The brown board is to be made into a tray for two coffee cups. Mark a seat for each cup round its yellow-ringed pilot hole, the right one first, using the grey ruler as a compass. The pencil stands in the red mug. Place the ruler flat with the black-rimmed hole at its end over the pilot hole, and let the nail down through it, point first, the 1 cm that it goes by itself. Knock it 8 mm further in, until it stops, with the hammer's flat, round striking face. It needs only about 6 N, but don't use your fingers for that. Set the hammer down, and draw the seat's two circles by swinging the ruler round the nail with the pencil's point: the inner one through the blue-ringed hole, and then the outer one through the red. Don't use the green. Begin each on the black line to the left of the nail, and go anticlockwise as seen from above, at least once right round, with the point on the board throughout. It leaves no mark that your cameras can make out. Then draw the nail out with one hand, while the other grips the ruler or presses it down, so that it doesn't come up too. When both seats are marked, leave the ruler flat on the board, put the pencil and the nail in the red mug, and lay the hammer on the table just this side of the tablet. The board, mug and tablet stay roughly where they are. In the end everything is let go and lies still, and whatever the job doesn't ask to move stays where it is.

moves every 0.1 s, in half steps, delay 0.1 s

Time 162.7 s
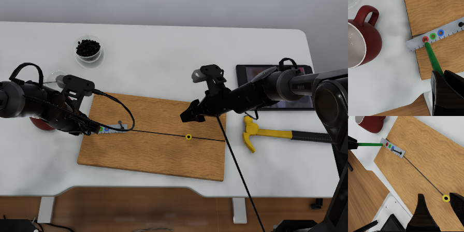C565 R519680332436577500566556550044 L449681321504599512595500468009

L502506469496504502492
L503506466496506502492
L502506471496506502492
L502506475
L501506478
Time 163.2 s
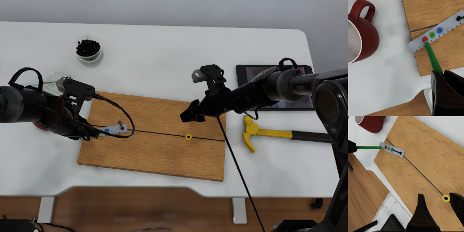C565 R519680332436577500566556550044 L450681318504599511594500467009

L500506480
L500506480
L501506482
L499506483
L498504486
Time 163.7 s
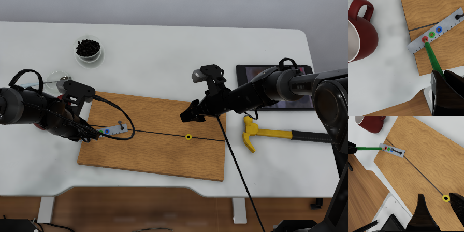C565 R519680332436577500566556550044 L450681318504599512594500466009

L500504489
L499504492
L499504494
L499502494
L498502495
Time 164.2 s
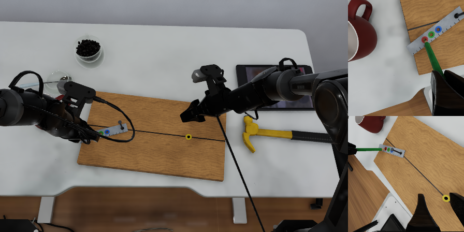C565 R519680332436577500566556550044 L450681317505599512594500466009

L498502496
hold
hold
L498502496
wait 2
L502502486502504499492
L505504472504506498492
L514504463504512498493
L523504457502516499493
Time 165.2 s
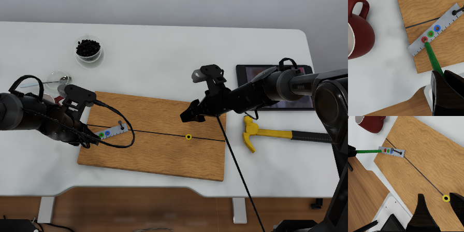C565 R519680332436577500566556550044 L451681314506599513593500463008

L532502458502520499493
L536502458500522500493
L544502470502522499493
L549500478502524499493
L553500486502522499493
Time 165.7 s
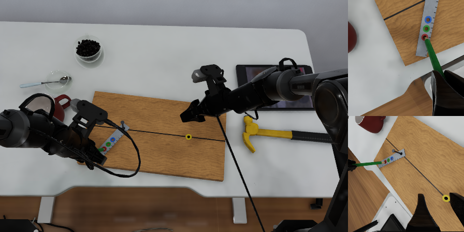C565 R519680332436577500566556550044 L458682305506599511586500450008

L555502491502522499493
L558500503502520499493
L563500509502520499493
L565500517502518499493
L567500523503516497493
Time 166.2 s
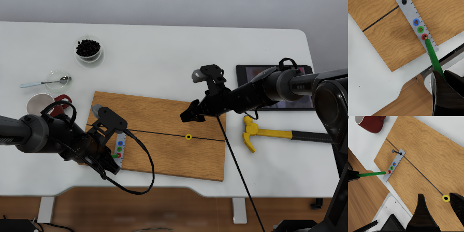C565 R519680332436577500566556550044 L466682302507599509580500439008

L567502532503514497493
L569502537503512497493
L568502546505508496493
L567502553504504494493
L562502556506502493493
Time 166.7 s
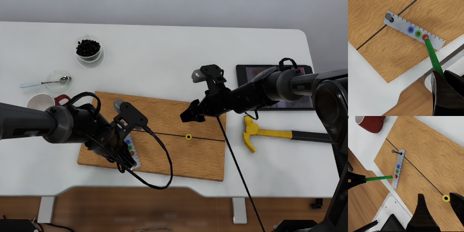C565 R519680332436577500566556550044 L476681307504600506575501433008

L557502560507500490493
L548504555507498490493
L543504553507498490493
L533502545507498490493
L526500539508498492493
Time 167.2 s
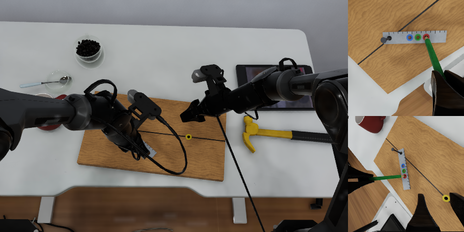C565 R519680332436577500566556550044 L482681312504600505574501433008

L522498534508496492493
L521496532508496492493
L520484531508498492493
L519472529509498490493
L519464529509498490493
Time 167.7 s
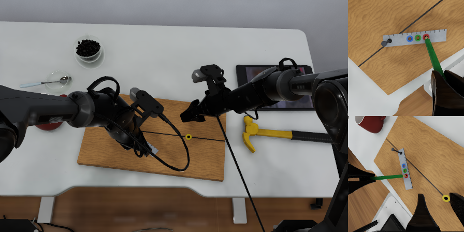C565 R519680332436577500566556550044 L482681313503600504574501433008

L517456530509496492493
L506436534509494490493
L495420539510492489493
L473418543512488488493
L455422546514484487493
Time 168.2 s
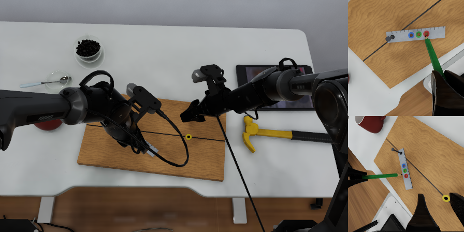C565 R519680332436577500566556550044 L480675313503600504575501434008

L451434541512484488493
L443446538510484489493
L436452539512482488493
L430452540512480488493
L453460536513484490493
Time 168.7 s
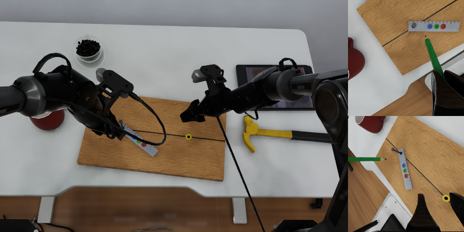C565 R519680332436577500566556550044 L465666317504600506583500444008

L451460537514484492493
L444460538516482491493
L429458542516478491493
L449464538516482491493
L447466539515482494493
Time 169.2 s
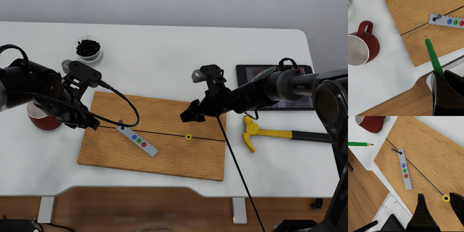C565 R519680332436577500566556550044 L451663319505600508589499454008

L439466540515480494493
L423464543516476493493
L443468538517482495493
L443468538515482495493
L435470542516480497493
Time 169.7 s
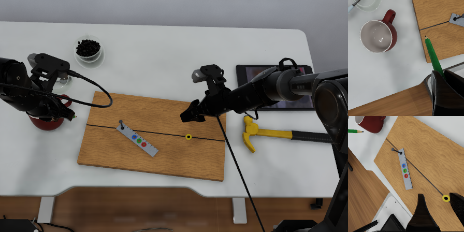C565 R519680332436577500566556550044 L440661321505599510593499464009

L419468544516476497492
L440468542516482497492
L439474544519482498492
L430476550519480498492
L429478553519480498492
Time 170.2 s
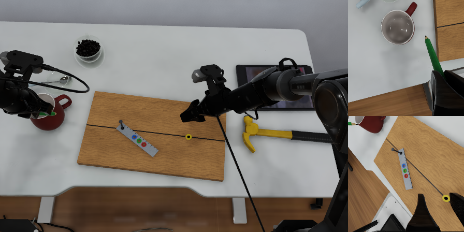C565 R519680332436577500566556550044 L427661322504599510597498476009

L437498556521482497492
L444520557521486497492
L461542556523490498492
L475558553522492499493
L484562548521494502493
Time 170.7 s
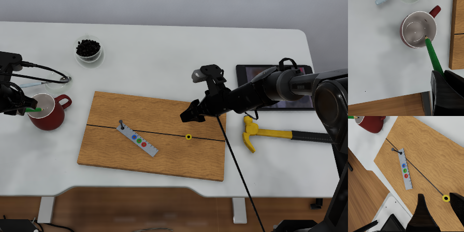C565 R519680332436577500566556550044 L418667326506599514599496485009

L486554548521496502492
L485538546519496505492
L484526544519496505492
L484518542518496505493
L486516537516498506493
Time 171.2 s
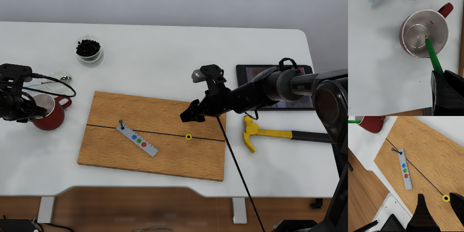C565 R519680332436577500566556550044 L418681329506598518599496485009

L485512535515498504492
L488506532513498505492
L488504527512498503492
L487506525511496504492
L489508525511496504493
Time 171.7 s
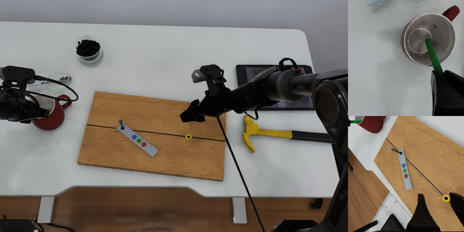C565 R519680332436577500566556550044 L418684331506598520599498485009

L488504523509496505493
L489502520508498503493
L490502517508498503493
L490500517508498503492
L488498518508498503492
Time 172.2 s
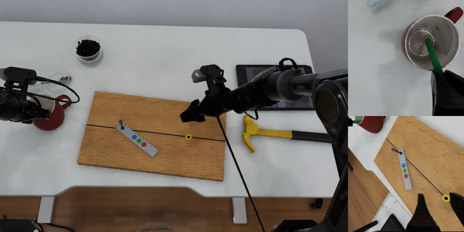C565 R519680332436577500566556550044 L418686331505598522599498485009

L489496516506498504492
L489496516506498504492
L489496516505496502493
L489496516505496502493
L489496516505498502492
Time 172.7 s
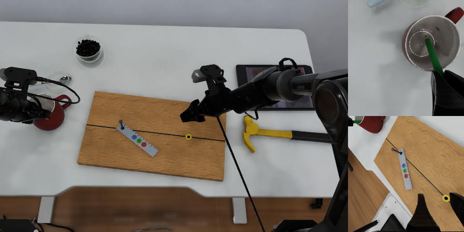C565 R519680332436577500566556550044 L417686331505597522599499485009

L491496515505498502493
L492494512
L494494511
L496494511
L496494511
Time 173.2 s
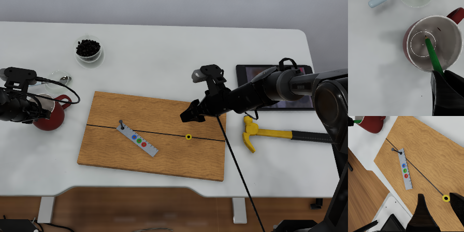C565 R519680332436577500566556550044 L417686332504597522599499485009

L497494508
L498496505
hold
hold
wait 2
L500498500500500500528
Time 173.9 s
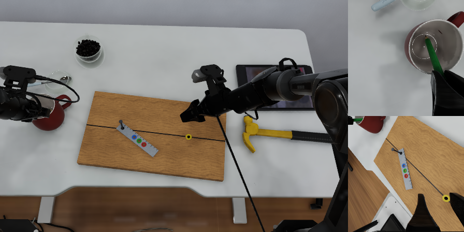C565 R519680332436577500566556550044 L417686333504597523599500486009

L500498500500500500528
L500498500500500500520
hold
hold
hold
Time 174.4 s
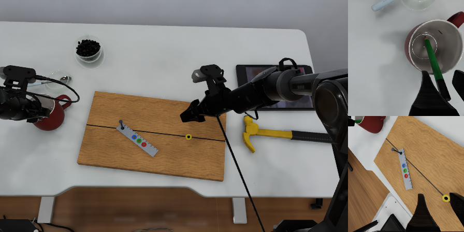C565 R519680332436577500566556550044 L417686333504597523599500486035

hold
L500490500
L501482497
L503464492
L507452486500502500500
R497502499500500496500 L517452479503508503500
R496504495501498493500 L526458475505514507500
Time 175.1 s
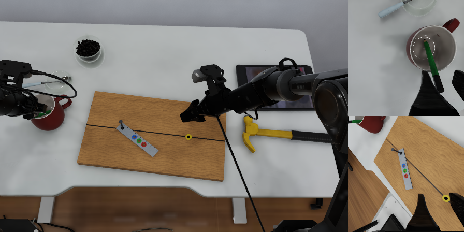C565 R519680332436577500566556550044 L416678333502596527599502486035

R490510493507496482500 L550482474508524509500
R488512492513494475500 L564500476514532511500
R484514489520492467500 L575514482520536511500
R484516488525490463500 L580518489524538509500
R483518486528492464500 L584520492524540505500
